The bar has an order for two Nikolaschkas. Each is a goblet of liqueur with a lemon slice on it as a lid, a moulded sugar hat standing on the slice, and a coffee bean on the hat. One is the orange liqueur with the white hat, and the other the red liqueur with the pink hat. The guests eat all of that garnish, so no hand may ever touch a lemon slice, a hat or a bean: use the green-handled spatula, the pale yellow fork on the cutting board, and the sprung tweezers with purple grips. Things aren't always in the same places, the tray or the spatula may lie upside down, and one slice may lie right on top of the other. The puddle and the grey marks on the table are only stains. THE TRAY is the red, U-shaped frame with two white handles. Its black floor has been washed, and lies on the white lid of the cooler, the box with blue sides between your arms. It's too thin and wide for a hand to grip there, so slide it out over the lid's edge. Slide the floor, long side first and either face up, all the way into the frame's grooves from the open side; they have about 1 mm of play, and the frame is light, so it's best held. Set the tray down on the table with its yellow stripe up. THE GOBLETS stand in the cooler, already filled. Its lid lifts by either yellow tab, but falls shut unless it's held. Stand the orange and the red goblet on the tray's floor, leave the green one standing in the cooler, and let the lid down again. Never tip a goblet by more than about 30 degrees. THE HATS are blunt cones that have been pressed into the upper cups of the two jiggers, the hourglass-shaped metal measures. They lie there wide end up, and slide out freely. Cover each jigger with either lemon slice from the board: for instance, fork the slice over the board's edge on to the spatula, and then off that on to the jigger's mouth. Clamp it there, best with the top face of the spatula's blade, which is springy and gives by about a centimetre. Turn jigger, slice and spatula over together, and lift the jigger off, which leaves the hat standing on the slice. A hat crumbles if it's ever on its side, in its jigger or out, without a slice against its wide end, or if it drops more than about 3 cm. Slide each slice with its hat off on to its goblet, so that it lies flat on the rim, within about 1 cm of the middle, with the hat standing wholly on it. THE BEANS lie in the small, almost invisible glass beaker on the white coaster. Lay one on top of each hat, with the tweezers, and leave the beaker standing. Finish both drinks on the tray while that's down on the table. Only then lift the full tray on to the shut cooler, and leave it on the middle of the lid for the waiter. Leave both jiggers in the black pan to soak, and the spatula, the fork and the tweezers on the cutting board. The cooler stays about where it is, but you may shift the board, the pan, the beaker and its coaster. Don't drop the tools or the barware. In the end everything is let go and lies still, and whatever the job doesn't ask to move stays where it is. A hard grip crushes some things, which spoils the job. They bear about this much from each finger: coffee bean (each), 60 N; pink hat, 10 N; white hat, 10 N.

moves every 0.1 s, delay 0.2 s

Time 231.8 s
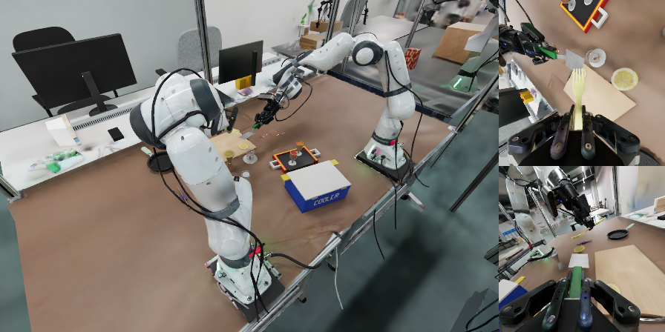C544 R510695531440535428439538569020e633594542 L465684514509583554477555420015e456577378

R499476505478517484490 L488478500493475489490
R499477505478516484490 L489478500493475490490
R499477505478516484490 L489480500493475490490
R499477505477515484490 L489482499493475490490
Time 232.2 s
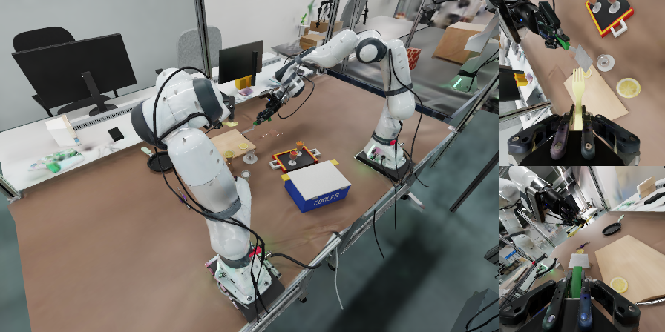C544 R511690532437532430456560567020e637591542 L463678515508586550505550414015e458576376

R498477505477515485490 L489486499493475490490
R498477506476514485490 L490489500494475490490
R499477506476514485490 L492493501494475491490
R499477506476514485490 L492497501494475491490
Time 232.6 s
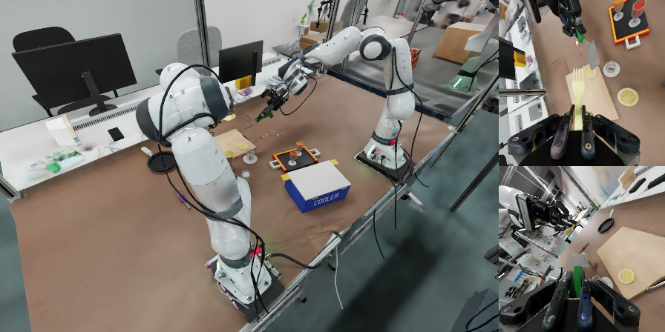C544 R512685534433530432475578558020e640588542 L460674516507588546532542415015e461575377

R499477506476514486490 L493500501494475491490
R499477505475514486490 L493502501495475491490
R499478506475513486490 L493506501495474492490
R500479507475513486490 L494509500495474492490
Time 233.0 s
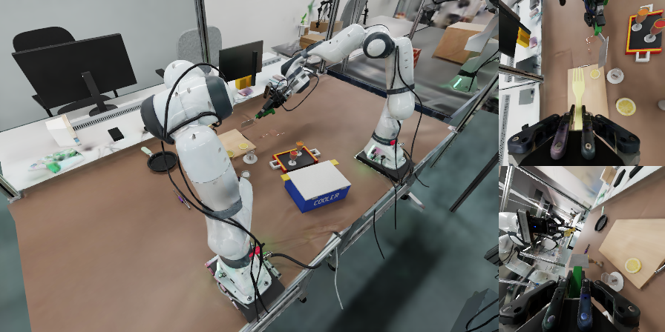C544 R513680535430526433494591542020e643586541 L459675517505591542557532424015e463575379

R501480508475513486490 L494513500495474493490
R501481509475513486490 L494515500495475493490
R502483510475512486490 L494517500495475493490
R503484510474512486490 L494518500495476493490
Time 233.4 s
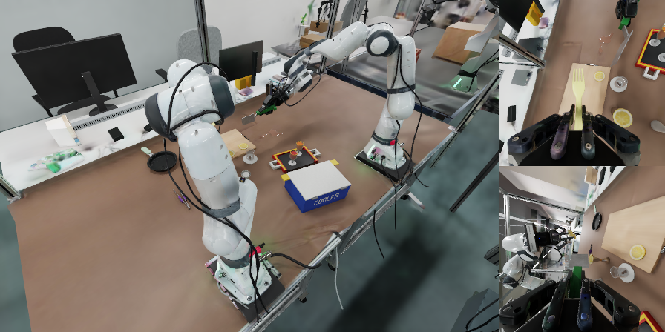C544 R515675537427522435511597521020e646583541 L457679517502592539578522442015e464576383

R504486512474511486490 L495520502495476492490
R504488512474511486490 L496522503495476491490
R505489514474511487490 L497525505495476490490
R505490514474511487490 L497526506495476490490
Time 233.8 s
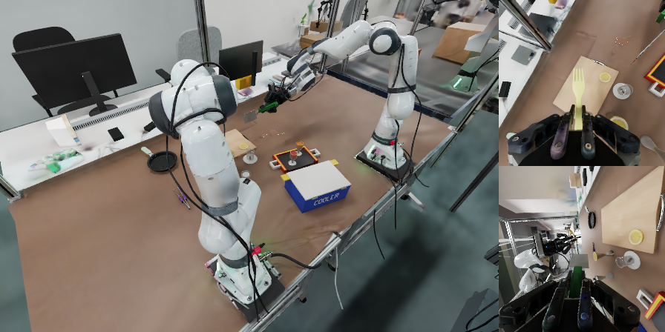C544 R517673539425519437527596497020e649582541 L455684516498594534593515465015e465577386

R506491515473511487490 L498527506495476490490
R506492515473511487490 L498527507495477490490
R507493516473511487490 L498527506495477490490
R507493516473510488490 L498527506495476491490
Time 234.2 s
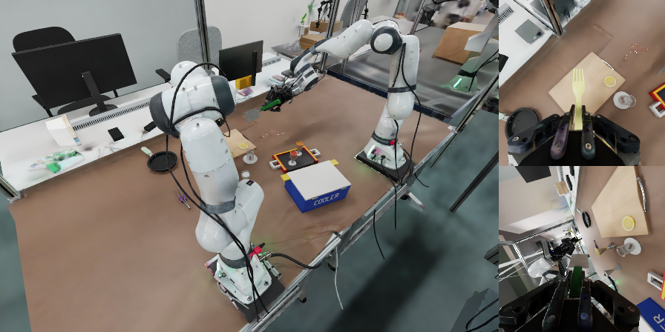C544 R521672543422515439538588473020e651581542 L454690517498596529599505491015e463579390

R507492516473510488490 L497527506495476492490
R506492517473510488490 L498527506496476493490
R506493517474510487490 L498527506496475494490
R507492517474510487490 L498527506496475495490
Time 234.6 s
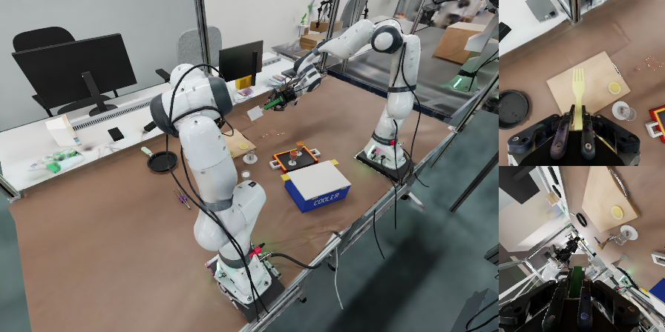C544 R525672546420511442546573450020e652580543 L453697517498597524598497518015e462583395

R507492517473510488490 L497527505496475496490
R507492518473510488490 L497527505497475496490
R508493518473510488490 L497527505497475496490
R507493519473509489490 L497527504496475496490
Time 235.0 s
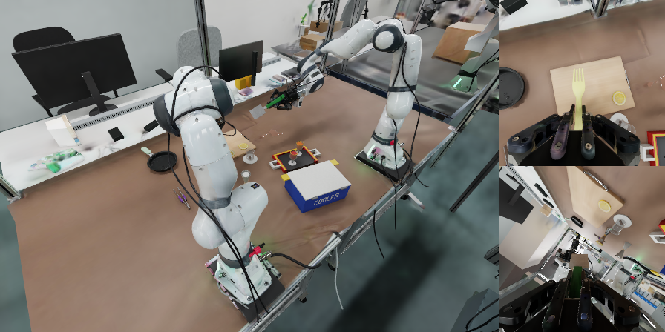C544 R528672550417509445551553432020e654580544 L452703518496598521589494545015e462585399

R507493519472509489490 L497527504496475496490
R507493520472509489490 L497527505496475496490
R508493520472508489490 L497528505496475497490
R508493520472508490490 L497528505496475497490
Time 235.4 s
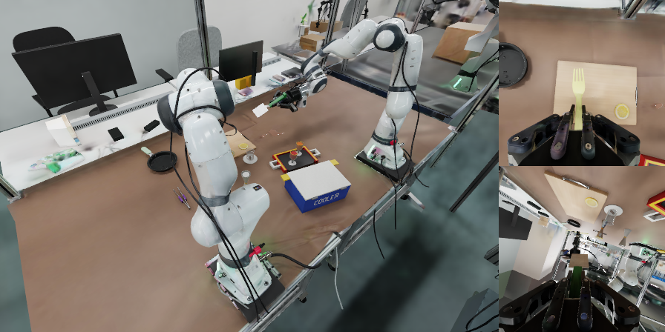C544 R532672554415506448552527419020e656579545 L451709519494598516573493568015e463589404

R507492519474508491490 L497529505496475496490
R505493518477508492490 L498529504496475496490
R502493514484506494490 L498528504497476496490
R499493511489505497490 L499525503497478496490
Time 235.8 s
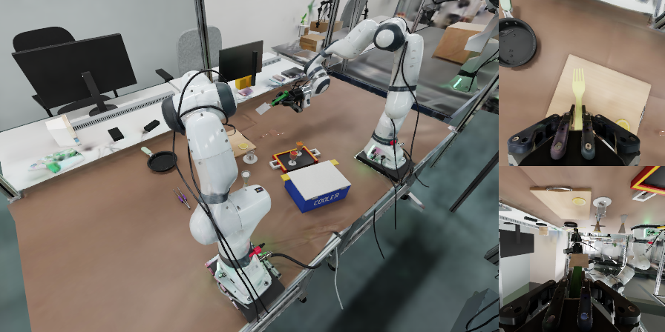C544 R536672557413502451549502413020e657579546 L450716520492599511551495586015e464592408

R496493509493504499490 L501522503497482495490
R495493508495504499490 L502519502497485495490
R495494509495504499490 L503518502498487495490
R495494509495504500490 L503517502498488495490
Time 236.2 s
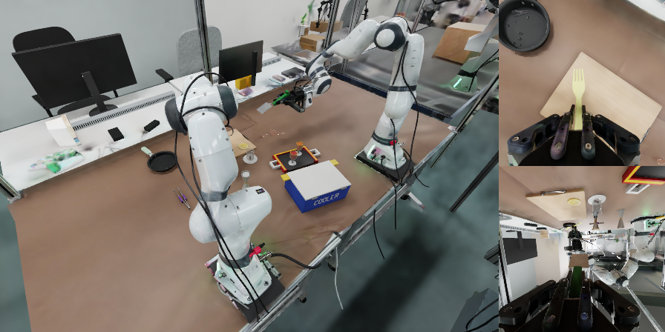C544 R537672558413502451549496413020e658579546 L448721520491599507532496595015e464596412

R495494509496504500490 L503517501498488495490
R495494509496504500490 L503516501498489495490
R495494509496504500490 L504514501498493496490
R495494509496504500490 L505511500498496496490
